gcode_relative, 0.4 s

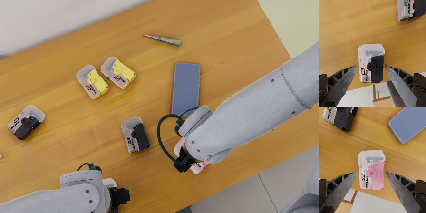R 226 -162 53, 0 0 -100, 34 -94 0, 68. L 207 95 52, -1 0 -100, -26 -97 0, 69. Camera 143 -25 987, 24 -11 -96, -41 -91 0

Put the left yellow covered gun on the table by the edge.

T1 G91 G1 X10.8 Y6.7 Z47.3 A-0.1 B0.1 C0.4 S78.4
T2 G91 G1 X5.2 Y12.1 Z47.8 A0.1 B0.1 C0.0 S78.4
